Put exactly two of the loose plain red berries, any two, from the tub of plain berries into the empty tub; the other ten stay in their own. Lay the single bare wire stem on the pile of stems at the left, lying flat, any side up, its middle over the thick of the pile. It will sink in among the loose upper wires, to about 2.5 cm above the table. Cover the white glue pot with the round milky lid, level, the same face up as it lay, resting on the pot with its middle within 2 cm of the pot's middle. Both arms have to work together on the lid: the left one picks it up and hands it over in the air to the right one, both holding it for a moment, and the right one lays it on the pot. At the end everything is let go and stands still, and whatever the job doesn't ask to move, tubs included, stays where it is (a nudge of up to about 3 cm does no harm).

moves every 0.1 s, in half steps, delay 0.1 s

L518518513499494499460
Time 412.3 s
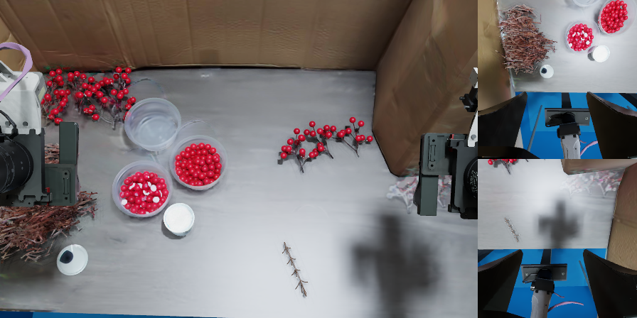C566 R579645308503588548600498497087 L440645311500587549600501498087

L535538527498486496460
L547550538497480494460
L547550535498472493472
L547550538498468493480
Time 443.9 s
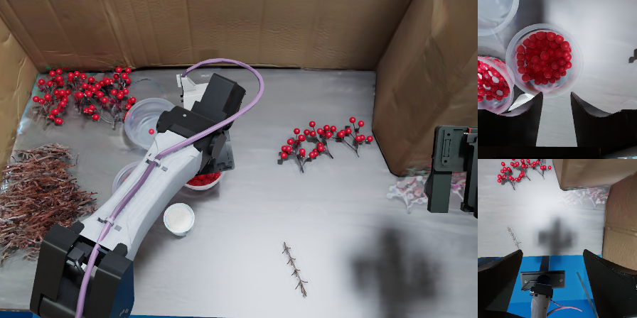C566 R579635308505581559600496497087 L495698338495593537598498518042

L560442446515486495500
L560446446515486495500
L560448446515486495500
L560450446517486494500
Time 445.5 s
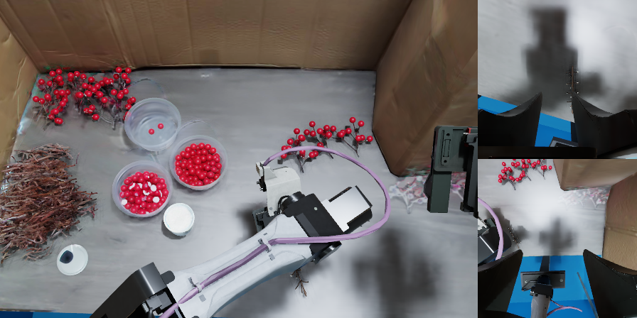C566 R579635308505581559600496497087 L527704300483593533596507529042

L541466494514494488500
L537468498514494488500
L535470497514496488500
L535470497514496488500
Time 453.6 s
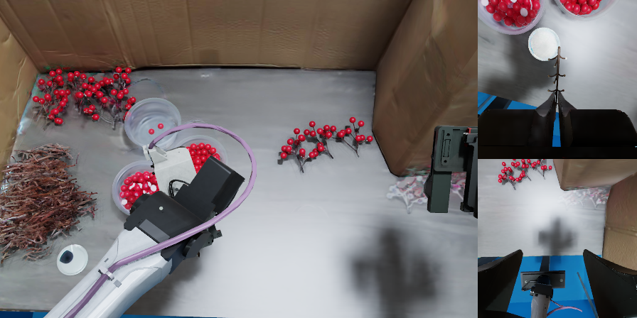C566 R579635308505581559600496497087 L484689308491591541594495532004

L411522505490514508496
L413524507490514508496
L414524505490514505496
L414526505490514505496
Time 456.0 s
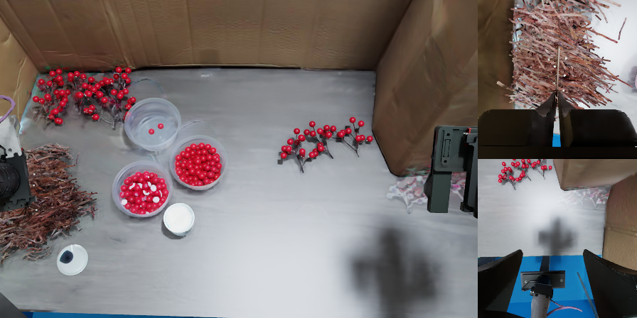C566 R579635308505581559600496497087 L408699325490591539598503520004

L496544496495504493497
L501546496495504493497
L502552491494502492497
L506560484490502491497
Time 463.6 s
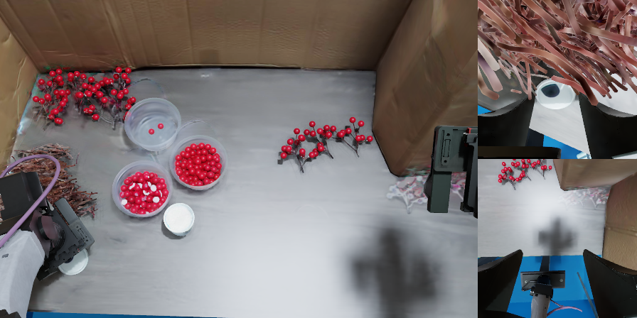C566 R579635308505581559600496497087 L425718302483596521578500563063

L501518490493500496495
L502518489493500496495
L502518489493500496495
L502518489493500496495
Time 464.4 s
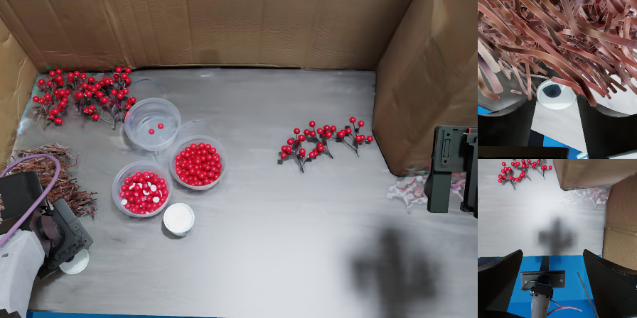C566 R579635308505581559600496497087 L425718302483596521578500563059

L492442515524502509500
L488416525536502514500
L486406528539502517500
L491436516526500510500
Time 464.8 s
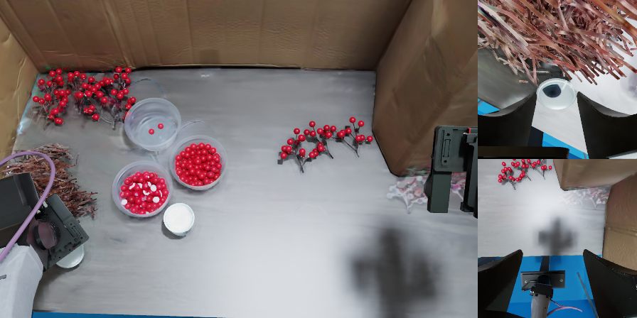C566 R579635308505581559600496497087 L424708305477590537578494562059

L495468509512500505500
L496490504
L496494504
L494494503
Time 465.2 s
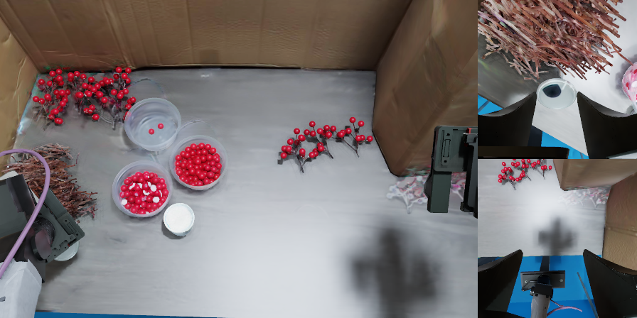C566 R579635308505581559600496497087 L424704306476588541578493562059

L496494504
L496494504
L496494504
L496494504
L497494503
L497494503
L497494503
L497494503
L497496503
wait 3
R477518495507492490500 L521484500499504499500
R456534489513482480500 L544470499494506497500
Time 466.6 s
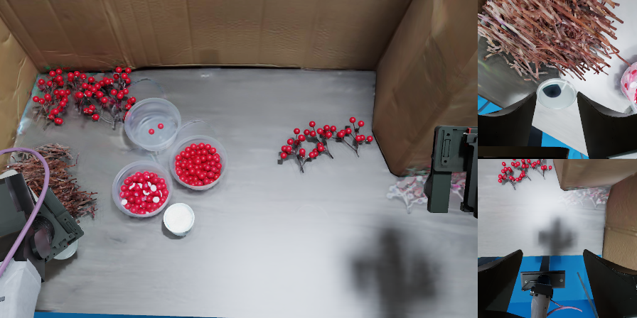C566 R578636309505580560600495498087 L424703306476589540578494562059

R438546476516476471494 L567470504493508496500
R441546470517476467494 L581476509494510497500
R446550473515480465493 L585486508493508496500
R451554477514482464500 L586492503491506495500
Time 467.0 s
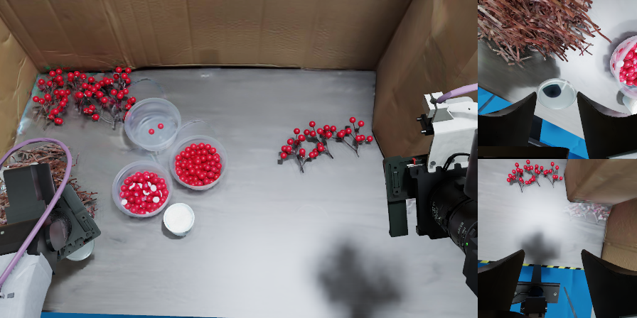C566 R565643306503571570597481515080 L436700305481592535584497554059

R454554479517484464495 L585496505491504495500
R458552481520486464500 L586500503488502495500
R461550481520488464495 L586500503488502495500
R462550482521488462500 L586500503488502495500
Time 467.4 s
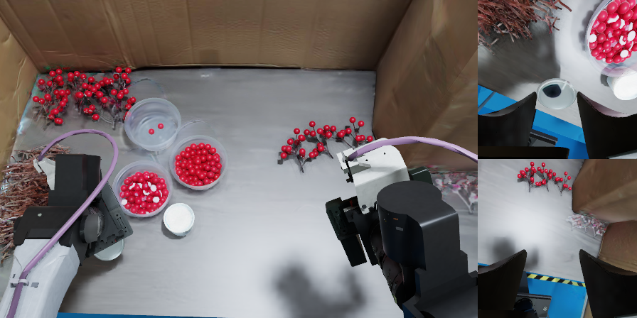C566 R553652303501563578588462529074 L450699306485594530588499548059

R461550483522488464495 L588500502488502495500
R460548485524488462500 L589502500487502494500
R461544486525488463495 L589502500487504494500
R461544486525488463500 L591502499487504494500
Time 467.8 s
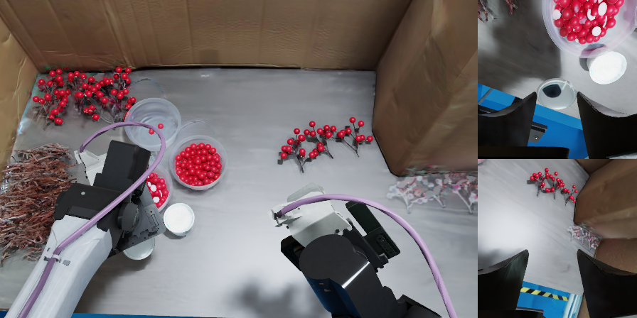C566 R541661300499554584575445536068 L464698306489597523591501542059

R463542485527486462495 L595502497487504494500
R460542485527484462500 L596502496485504492500
R458544486527484459495 L597502494484504491500
R457548485527482459500 L599504493484506491500
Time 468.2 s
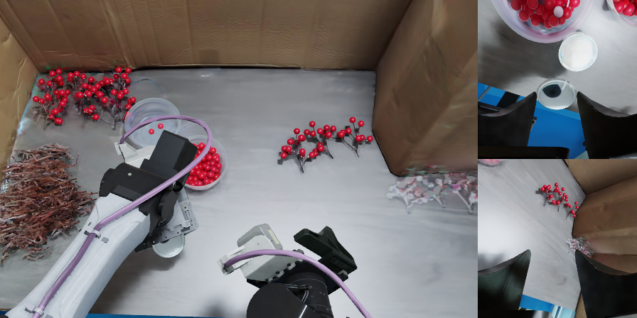C566 R530668297494543590561430537062 L478697307491598517593503537059

R457548485526482456495 L600504491483506489500
R458548483525482455500 L599504490483506489500
R458548483526480454495 L570506488487502491500
R457550482526478454500 L541506488491500492500
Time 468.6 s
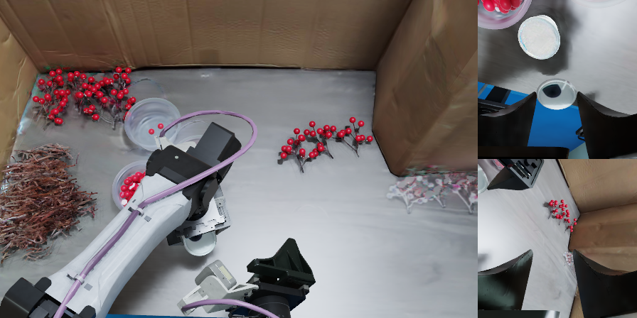C566 R518676295487532594545418535056 L491697307495599511595502531059

R458550481526478451495 L521506486494498495500
R458552481525478447500 L515506489494498497500
R458552481526478445494 L514506488494498497500
R458554481526476445500 L514506488494498497500
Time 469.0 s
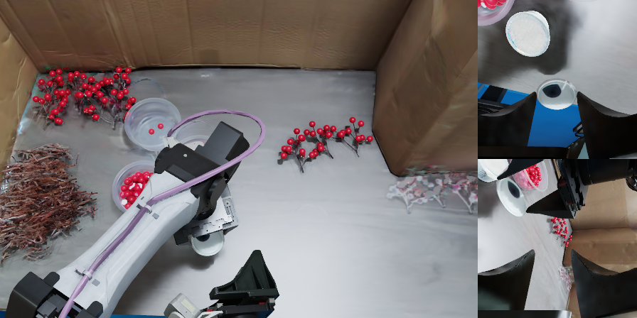C566 R507684292478522595529408528050 L492697307496599510595501532059

R463552485526474442495 L511506488
R467550489526474439500 L507506493
R483536492519482447500 L504504496
R483532501512486457500 L500502497
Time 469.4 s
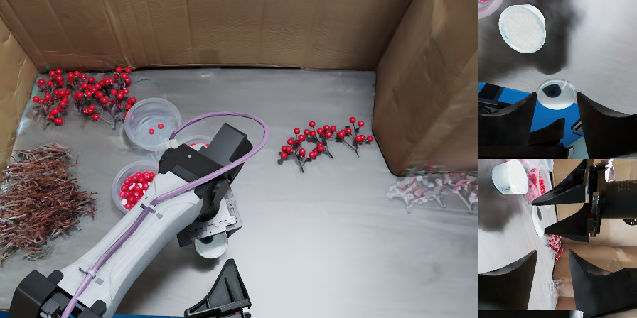C566 R499691291471515594507402518045 L494697306497600508595501532059

R479524508507492474500
R478526512503494481500
R481518518502496489500
R481506521
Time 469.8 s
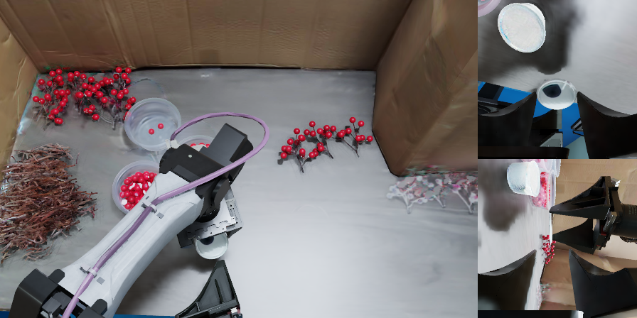C566 R497695292469516594495401515045 L494698306497600508595501532059

R485502519
R487504518
R485502516
R485504516
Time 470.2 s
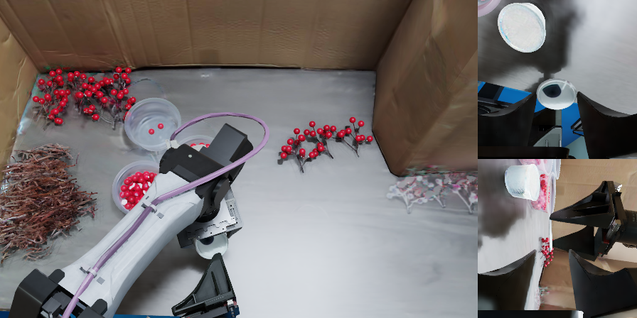C566 R495695295469516594495401515045 L494698306497600508595501532059

R486502515
R491502510
R492502506
R492500503
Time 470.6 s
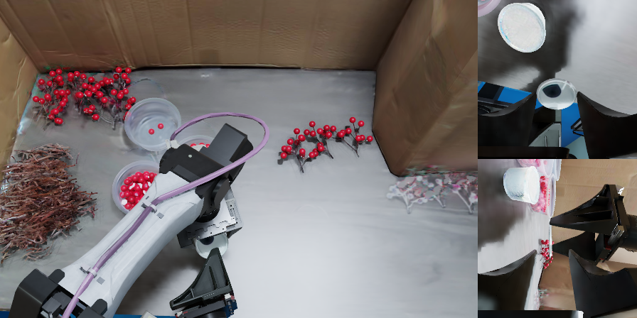C566 R495695297468516594494401515045 L494698306497600508595501532059

R493500502
R493500502
R496500502
R496500502
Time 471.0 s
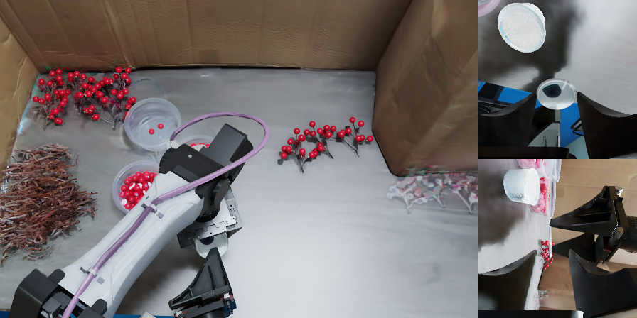C566 R494695297468516593494401515045 L494698306497600508595501532059

hold
hold
hold
hold
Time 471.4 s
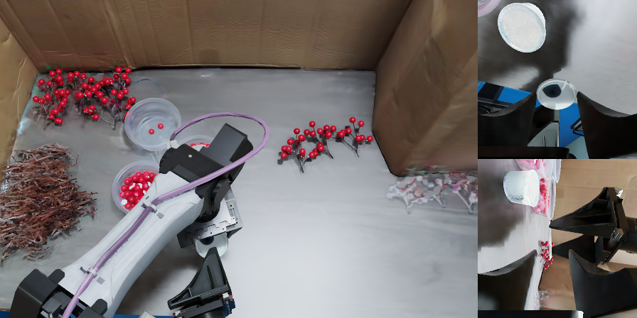C566 R494695297468516593495401515045 L494698306497600508595501532059

R500500500500500500460
R500500500500500500460
R500500500500500500475
hold
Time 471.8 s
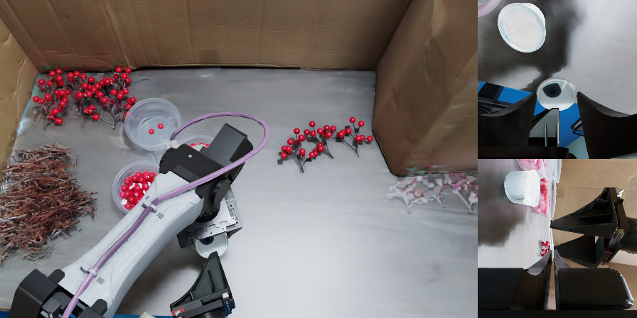C566 R494695297468516593494401515002 L494698306497600508595501532059

hold
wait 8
L500502500500500500517
L500500500500500500517
L500500500500500500510
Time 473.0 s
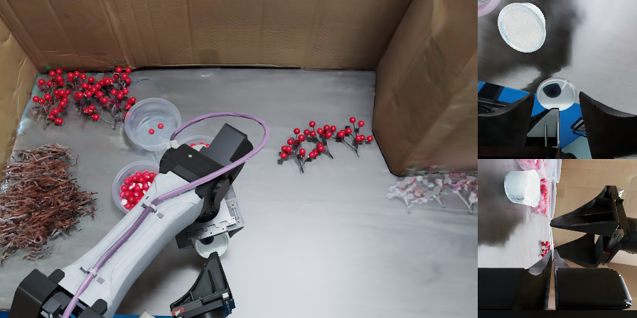C566 R494695297468516593494401515002 L494698306497600508595501532076

hold
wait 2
L500474500506500497500
L500448500511500494500
L489426503518500489500
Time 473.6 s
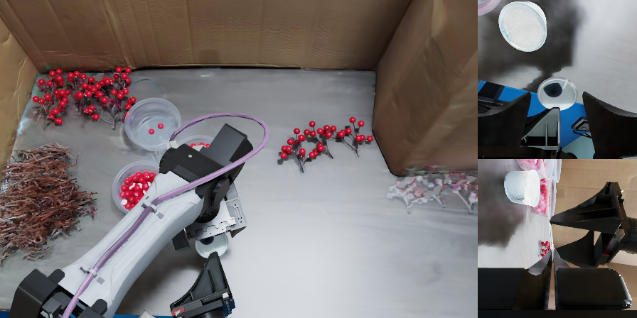C566 R494695297468516593494401515002 L493697304496600506595502532076

L482410514528500485500
R479500516 L464418516533500487500
R458502532 L443432518534500490500
R440508542 L427450512531500496500
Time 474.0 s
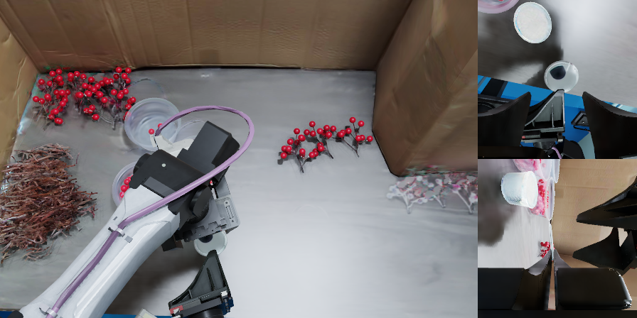C566 R491693300469514594498401514002 L489684305503598521594490532076

R437520542497496494499 L421466509528500499500
R457522526497496492499 L444482505518502501500
R465532520497494492499 L448482504517504502500
R471540517497496492499 L452484505516504501500
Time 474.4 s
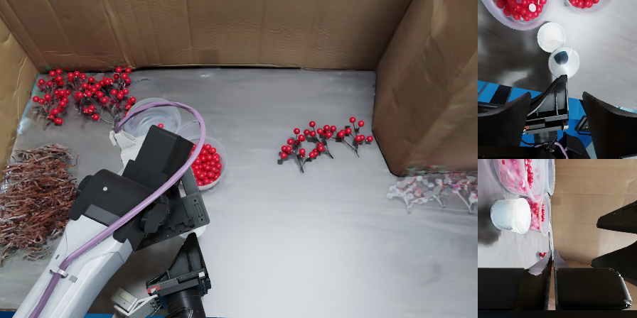C566 R483694306469514594499401514002 L480680306505595532594485531076

R471544520497496492499 L449482505517502499500
R479534511498496493499 L466484504514502499500
R487524505498496493499 L475488501511504499500
R493520499498496493499 L476492502510504498500
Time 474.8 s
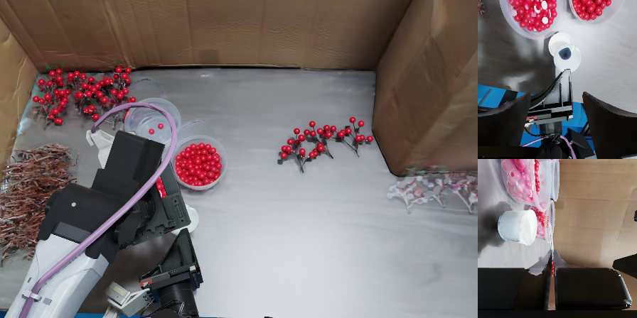C566 R480697308469515594497401515002 L473677306504592539594483530076

R496518499498498496499 L475492501510502498500
R496518499497498494499 L477490501510502495500
R496518499497498494499 L482490502508502497500
R499516499 L483490501508502497500
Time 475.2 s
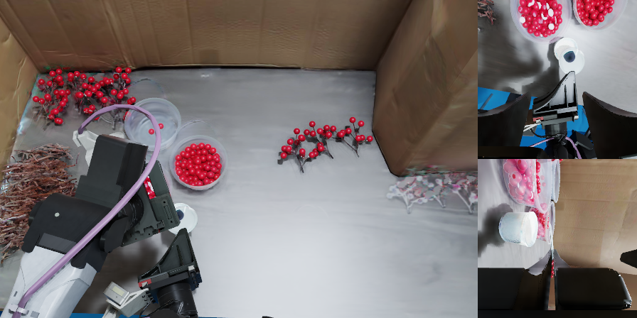C566 R479698308468515594496401515002 L469676307504590543594482530076

R499512499 L485492502508504497500
R501508499 L486492501507504495500
R501504499 L492494500506502497500
hold
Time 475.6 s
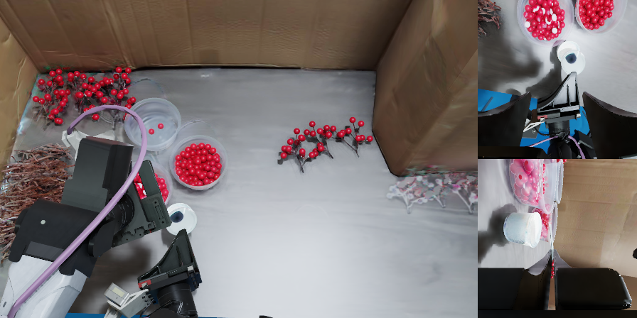C566 R479699308468516593495401515002 L467675307504589545594481529076

hold
hold
hold
hold
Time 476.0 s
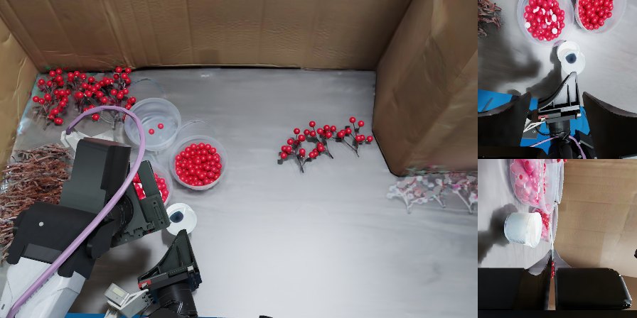C566 R479699308468516593495401516002 L467675307505589546594480528076

hold
hold
hold
hold
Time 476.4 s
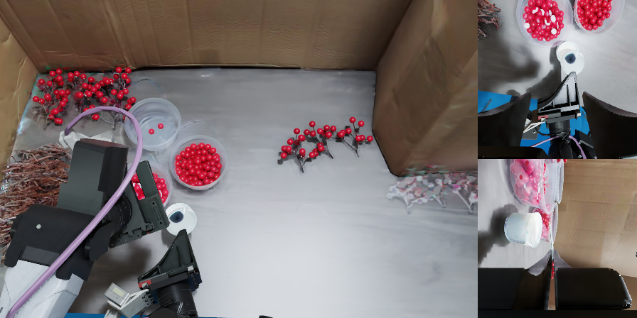C566 R479699308468517593495401516002 L467675307506589546594479528076

R497508506
R495514512
R495516514
R494506513
R492502509
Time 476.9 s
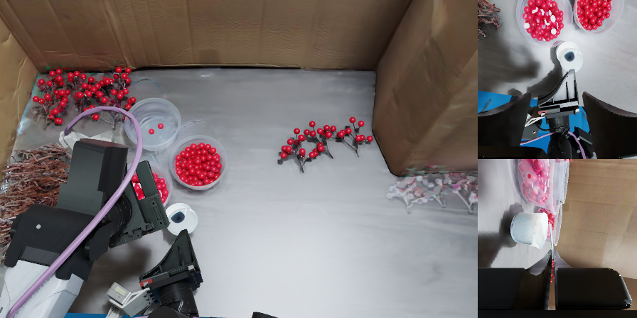C566 R479702309469518593493402517002 L467675307506589546594479528076

R493504507
R495510506
R496512504
R496508504
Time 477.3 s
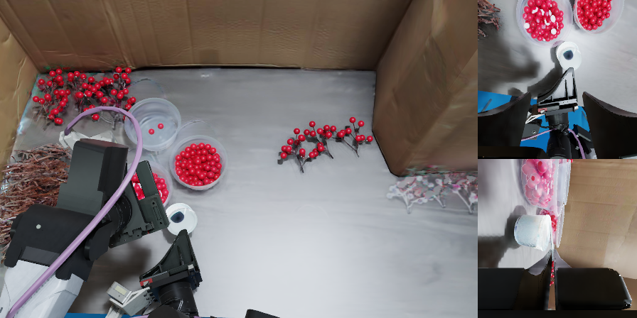C566 R479704310468517593494402516002 L467675307506589546594479528076

R496504504
R499502504
R499500504
R499500504
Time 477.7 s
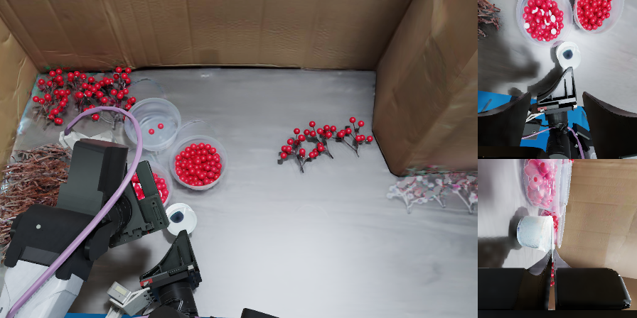C566 R479705310468517593494401516002 L467675307506589546594479528076

R499500504
R499498504
hold
R499498501503500500525
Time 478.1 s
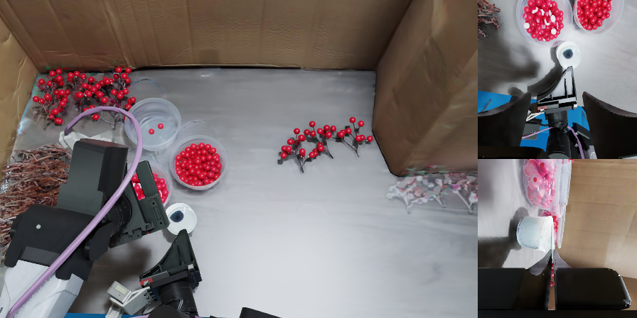C566 R479705310468517593495401516002 L467675307506589546594479528076

R497498500503500500525
R497498500501500499517
R499496499
hold
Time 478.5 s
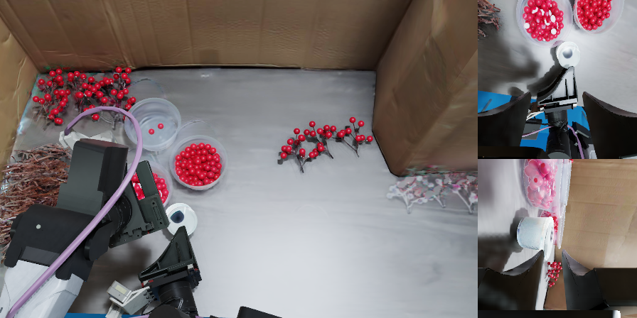C566 R478705310468516593494401515026 L467675307506589546594479528076

hold
R505498486
R509496473
R516480468
R518464462
R517434472
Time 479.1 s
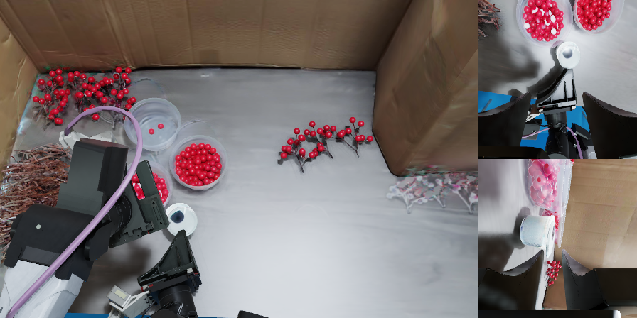C566 R479705307468518593491402516026 L467675307506589546594479528076

R515414481500502508500
R514410485500502508500
R512412487500502508500
R509440487500502508500
